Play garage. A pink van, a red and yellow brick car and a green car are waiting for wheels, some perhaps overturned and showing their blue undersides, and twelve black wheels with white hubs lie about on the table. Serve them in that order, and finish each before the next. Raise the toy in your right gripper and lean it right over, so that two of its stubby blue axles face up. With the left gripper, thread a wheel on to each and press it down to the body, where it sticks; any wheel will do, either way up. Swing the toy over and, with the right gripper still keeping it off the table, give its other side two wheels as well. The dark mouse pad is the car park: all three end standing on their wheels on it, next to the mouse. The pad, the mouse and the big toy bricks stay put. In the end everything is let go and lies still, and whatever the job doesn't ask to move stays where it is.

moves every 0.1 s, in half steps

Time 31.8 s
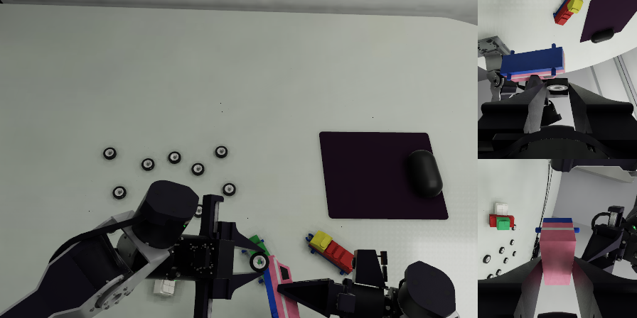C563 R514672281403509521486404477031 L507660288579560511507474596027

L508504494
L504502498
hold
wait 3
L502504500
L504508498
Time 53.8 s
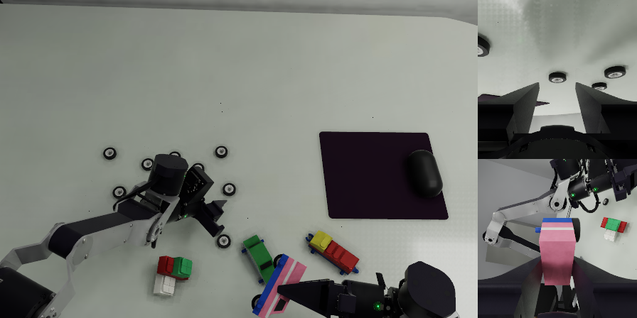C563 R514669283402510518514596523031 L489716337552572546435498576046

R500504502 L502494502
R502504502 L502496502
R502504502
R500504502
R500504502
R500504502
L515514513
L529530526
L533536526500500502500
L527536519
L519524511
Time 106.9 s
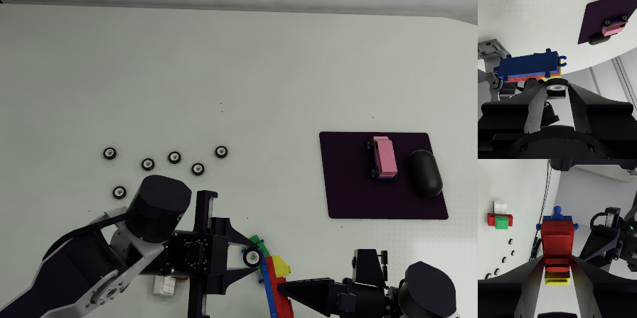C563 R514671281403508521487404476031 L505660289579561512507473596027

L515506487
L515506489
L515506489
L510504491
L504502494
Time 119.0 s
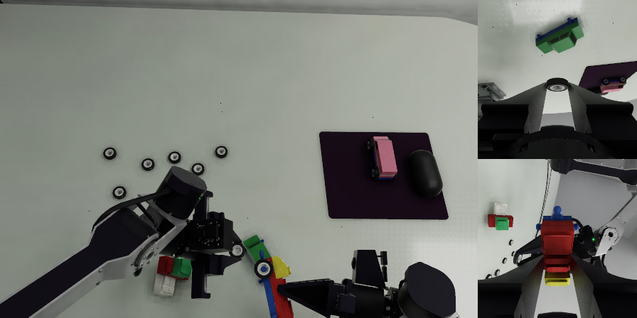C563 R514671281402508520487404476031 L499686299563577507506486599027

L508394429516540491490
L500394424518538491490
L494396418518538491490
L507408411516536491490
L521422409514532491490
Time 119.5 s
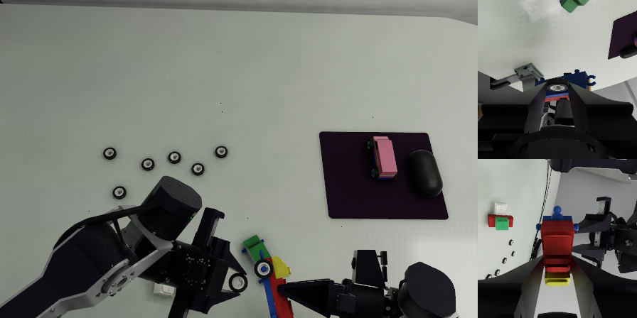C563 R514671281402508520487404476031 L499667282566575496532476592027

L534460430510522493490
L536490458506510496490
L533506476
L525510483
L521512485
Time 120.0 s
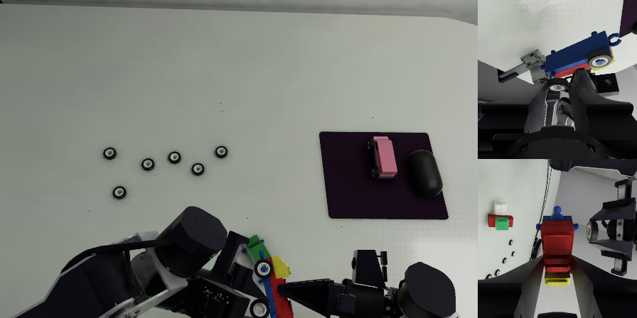C563 R514671281402508520487404476031 L506662272569572494540470587027

L517512489
L516510491
L514510491
L514510491
L514510493
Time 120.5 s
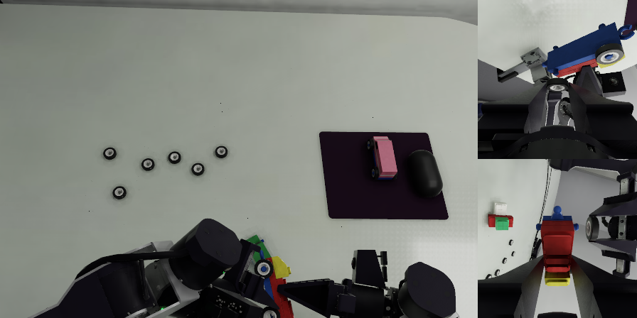C563 R514671281402508520487404476031 L510663270569572493540470587027

L510508495
L504506500
L502504500
hold
hold
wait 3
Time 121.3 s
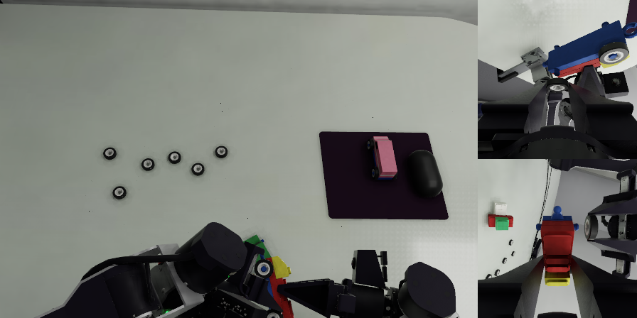C563 R514671281402508520487404476031 L511664269569572493540470587027

hold
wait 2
L500504504
L498510506
L500516506
L500522506
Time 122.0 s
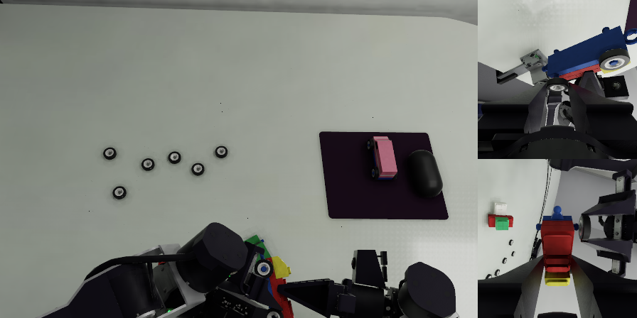C563 R514671281402508520487404476031 L511666270569572494539470587027

L498524508
L495524510
L493522510
L493518510
L492514508
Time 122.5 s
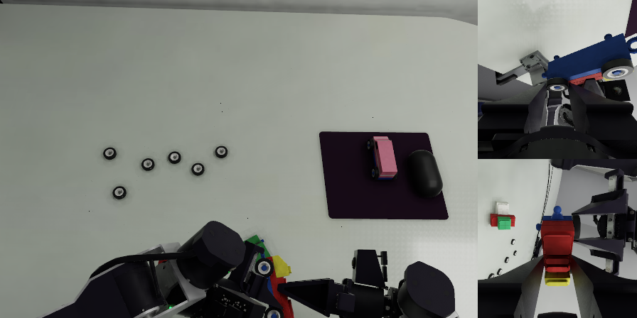C563 R514672282403509521486404477031 L511669271570571492540470587027

R500496498 L492512506
R500496498 L496502502
R500496498 L500492496
R500496498 L500494498
hold
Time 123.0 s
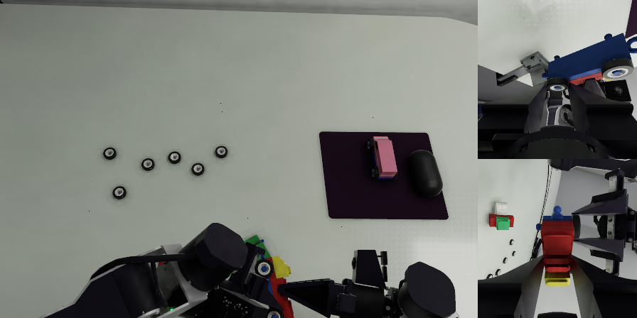C563 R514672281402508521487404477031 L511669271569572493540470587027

hold
hold
hold
L496506502
L494510504
L496508504500500500514
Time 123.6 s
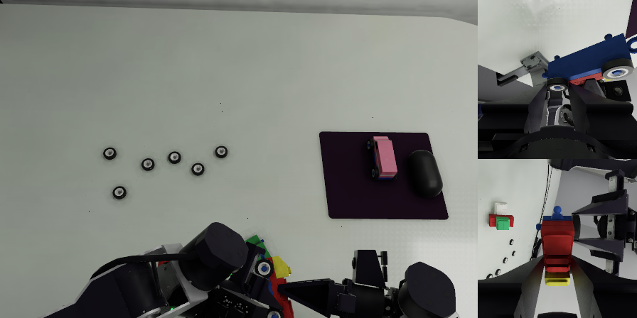C563 R514672281402508521487404477031 L511669271569572493540470587027

L498506504500498500514
L496506504500498500510
L498504504
L496504504
L496504504
L498504504
L473492513
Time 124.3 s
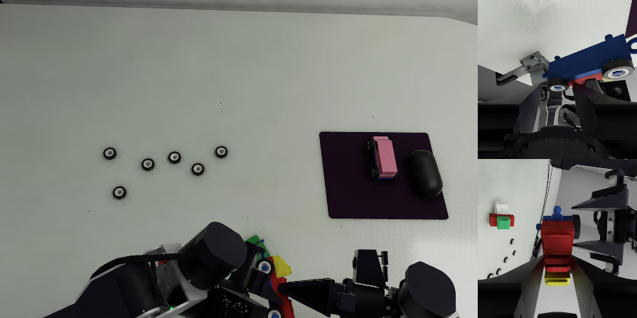C563 R514672281403508521487404477031 L511669271569572493540470587039

L447478523
L431468530500498502500
L442476547500490498500
R500504502 L455484562500484494500
R500506502 L456498570498480496500
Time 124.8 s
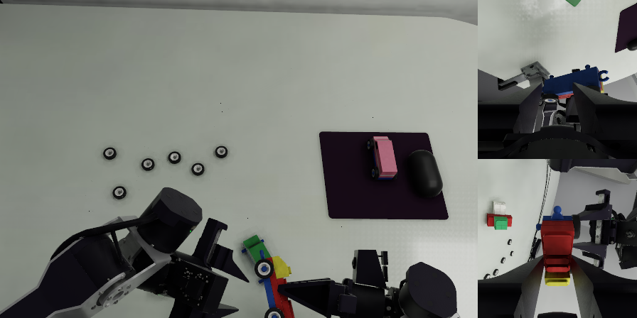C563 R514671281402507520488404475031 L499667279567574494537473589039

R500506502526498493490 L470510574496476498508
R500504502555496487490 L486520577494472498508
R500504502567496486490 L498528578494472498500
R500506502567496484490 L498532576494472498500
R502506502567496484490 L496536574492474498500
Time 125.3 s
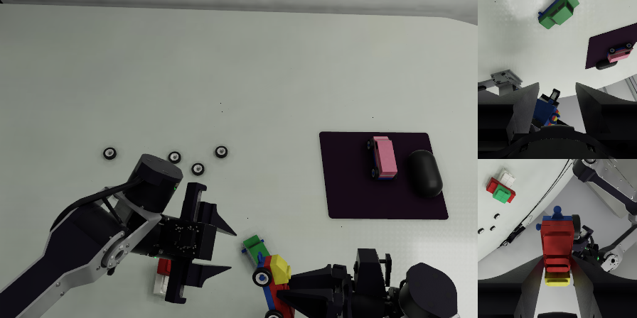C563 R514670282402506519482431430031 L495671297568573507516476596046

R502508502565496485490 L494538572492474498500
R502508502565496485490 L490540573494472498500
R502508502567496484490 L486540571494472498500
R502508502565496485490 L484540569494472498500
R502508502565496485490 L482540569494472498500
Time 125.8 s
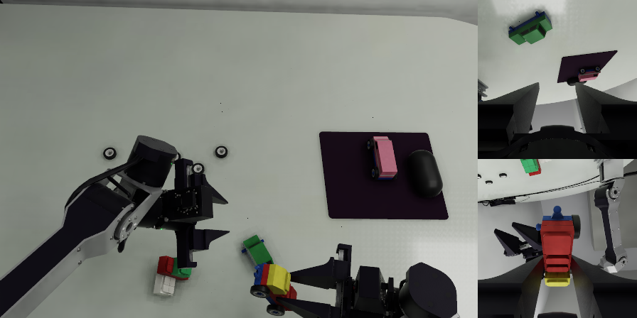C563 R514670283402507519481489402031 L493680313566573519493481598046

R502508502567496484490 L478542567492472498500
R502508502565496485490 L475542563492472496500
R502508502565496485490 L471544564494472496500
R502508502567496484490 L467546562494472496500
R502508502565496485490 L467544560494474496500
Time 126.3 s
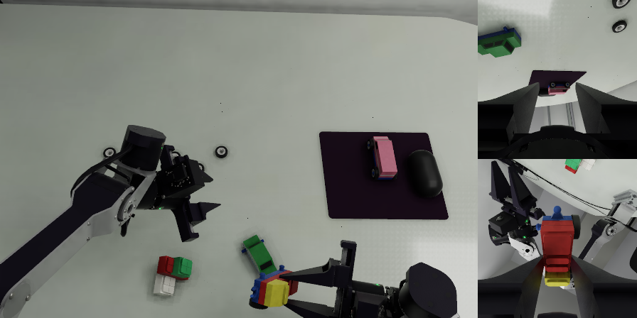C563 R514669283402507518488552415031 L487689328563572530470487595046

R502508502565496485490 L463544558494474496500
R502508502567496484490 L461546556494472496500
R502508502565496485490 L459546554494472496500
R502508502565496485490 L459548550494474496500
R502508502565496485490 L456548548496472496500
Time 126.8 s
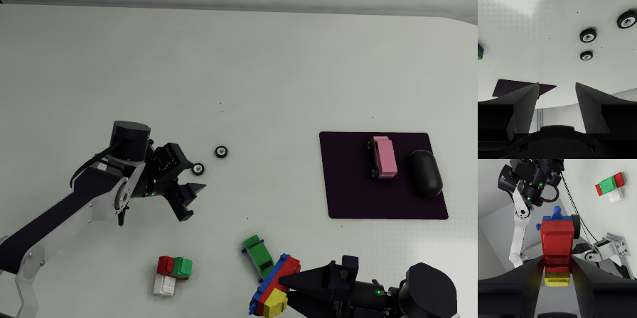C563 R514668283402508518501593463031 L479699340557572540449493586046

R502508502559496485490 L456546544496474496500
R502508502536498490490 L469534528496484496500
R502506502528498493490 L483532521498490498500
R500506502532498492490 L493532518500492498500
R502506502530498492490 L495534516498494498500
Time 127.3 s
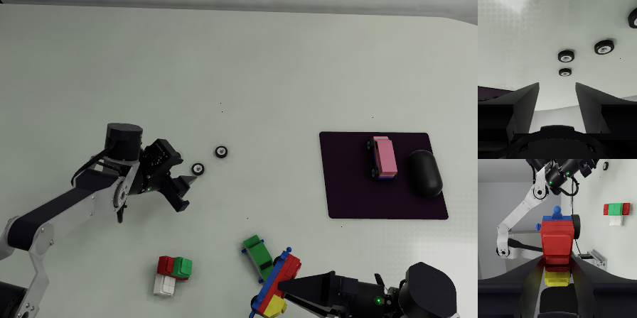C563 R514668283402509518509600499031 L474707347553572545439496579046

R502506502524500493490 L495530512498496498500
R502506502520500495490 L495522510500496498500
R500506504516500495490 L497516510
R500506504514500495490 L498514508500496498500
R502506502512500495490 L498514508
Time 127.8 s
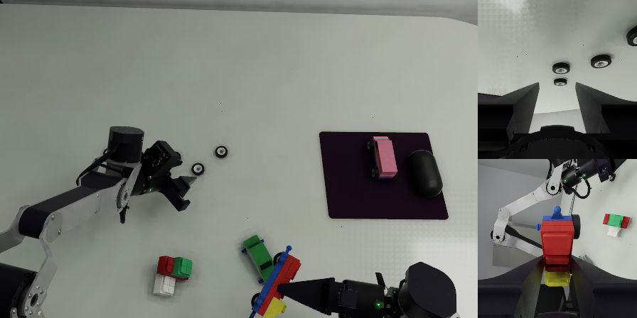C563 R514668283402509518512598517031 L473712349552572546436497577046

R502506502512500495490 L498514508
R502506504512502495490 L496512508500498498500
R502506504 L498506506
R500504502 L500500504
R500504502 L500496504
